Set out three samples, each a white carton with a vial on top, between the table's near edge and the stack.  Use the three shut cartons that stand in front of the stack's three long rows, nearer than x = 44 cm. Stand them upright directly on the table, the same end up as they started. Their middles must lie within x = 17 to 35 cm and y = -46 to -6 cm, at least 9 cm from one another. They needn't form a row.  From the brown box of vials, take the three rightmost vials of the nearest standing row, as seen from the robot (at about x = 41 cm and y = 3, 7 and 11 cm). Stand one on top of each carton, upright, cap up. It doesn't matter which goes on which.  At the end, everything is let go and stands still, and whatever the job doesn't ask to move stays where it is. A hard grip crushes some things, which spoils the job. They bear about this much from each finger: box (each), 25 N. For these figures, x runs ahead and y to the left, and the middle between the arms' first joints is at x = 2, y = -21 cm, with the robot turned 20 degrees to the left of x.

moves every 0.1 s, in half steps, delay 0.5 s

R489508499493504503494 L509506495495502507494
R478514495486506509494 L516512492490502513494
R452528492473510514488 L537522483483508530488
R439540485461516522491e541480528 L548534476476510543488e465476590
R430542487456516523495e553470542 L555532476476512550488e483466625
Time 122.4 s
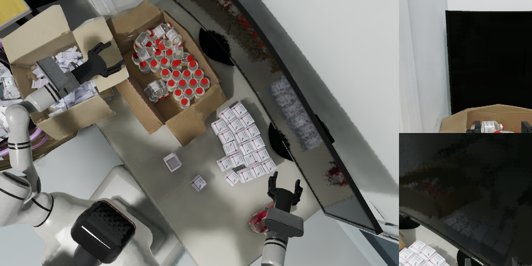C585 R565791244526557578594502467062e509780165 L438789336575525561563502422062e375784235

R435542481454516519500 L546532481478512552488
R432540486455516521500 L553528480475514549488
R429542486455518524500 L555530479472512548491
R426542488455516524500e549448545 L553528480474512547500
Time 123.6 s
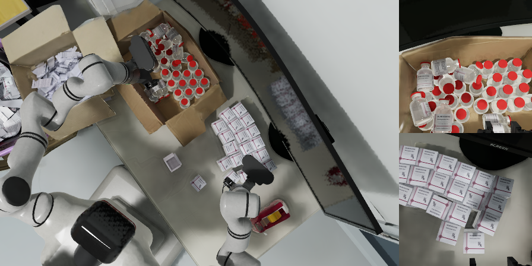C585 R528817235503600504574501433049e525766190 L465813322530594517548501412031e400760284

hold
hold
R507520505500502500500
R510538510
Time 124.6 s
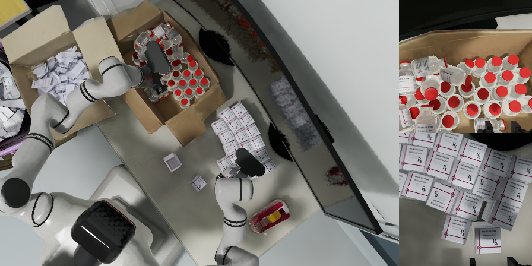C585 R524827237500600499573500431049e524766190 L470819320527595515547500412031e406760283

R503500503502500499494
R501500502502500499494
R502500499500500500488
R502500499500500500488
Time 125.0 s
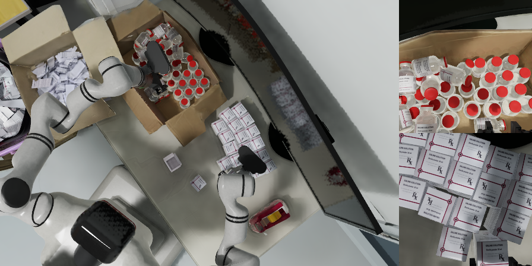C585 R526836239500600499572500430049e524767189 L470819320527595515547500412031e406760283

R503500500500500500488
R500500500500500500494
R496488488500500500494
R490474478500500500494
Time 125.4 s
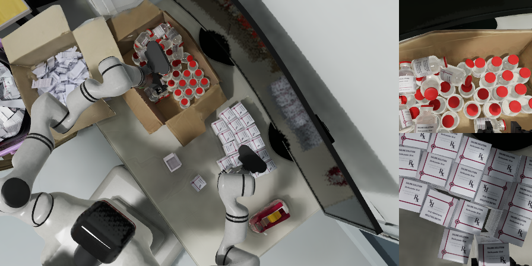C585 R526836239500600500572500430042e524766190 L470819320527595515547500412031e406760283

R476476442500500500504
R465482413
R466506411
R474522431e505510434
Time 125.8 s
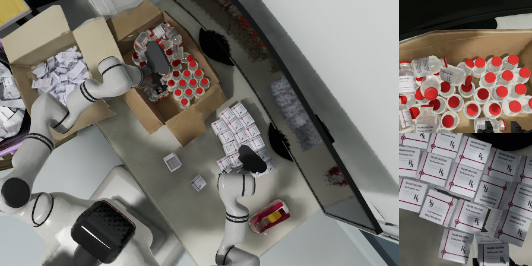C585 R526835239500600500572500431040e524767189 L470819320527595515547500412031e406760283

R484524461e515498455
R499520486
R501512502
R500506500
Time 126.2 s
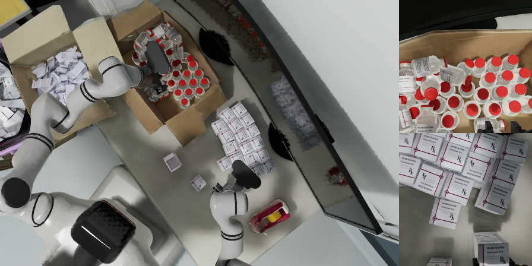C585 R522830229501600501572500431040e524770182 L470819320527595515547500412031e406760283

R500502500500500500523
R499502498500500500523e517486496
R499500498500500500515e517486496
hold
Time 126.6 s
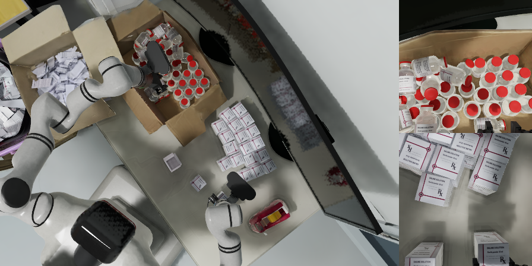C585 R518835220500600500572500431040e525771173 L470819320527595515547500412031e406760283

hold
hold
hold
hold
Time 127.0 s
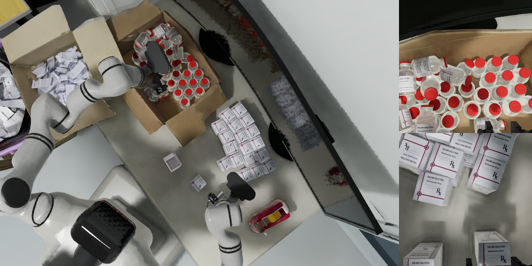C585 R518836220500600500572500430060e526770172 L470819320527595515547500412031e406760283

hold
hold
hold
R498484501
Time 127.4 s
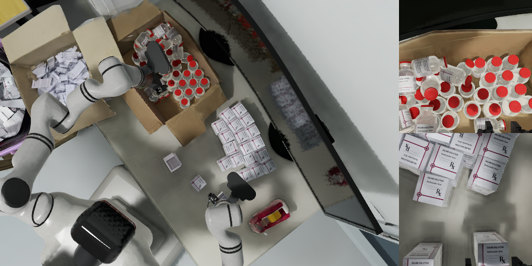C585 R518835220500600500572500430061e526770172 L470819320527595515547500412031e406760283

R498466501
R501456517500502500500
R502454532500506500500e527464543
R503468570500516500500e523458569
R507480600500522500500
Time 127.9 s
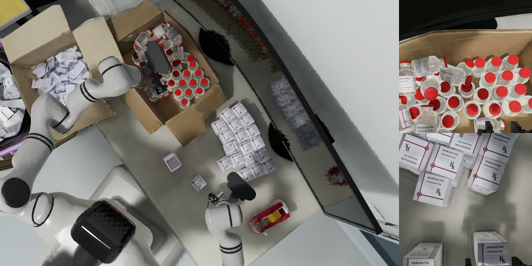C585 R518835220500600500572500430061e527769172 L470819320527595515547500412031e406760283

R498484615503522500500
R495486615502524499500
R494490585500516500500
R494490556503508500500
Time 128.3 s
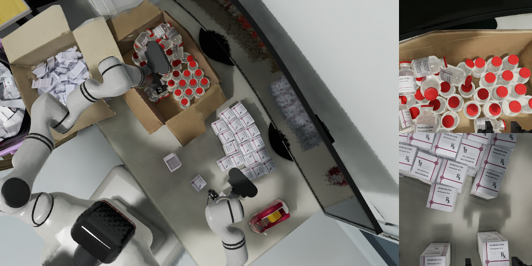C585 R518827225500600500568500427061e530764180 L470819320527595515547500412031e406760283

R498496523
R499500508
hold
hold
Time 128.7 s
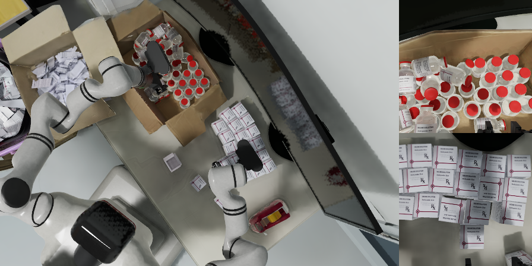C585 R519824246500600500554500416061e528758197 L470819320527595515547500412031e406760283

hold
R509512505
R519524510
R520540512
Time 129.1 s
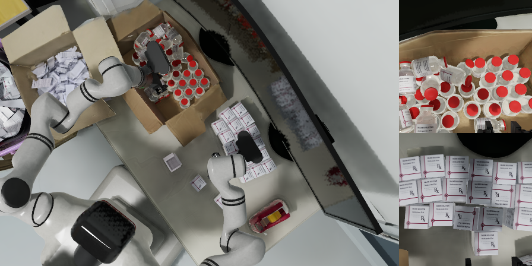C585 R519823251500600501552501415061e526755202 L470819320527595515547500412031e406760283

R516552510
R508548504
R502538499
R499522498
R499508498
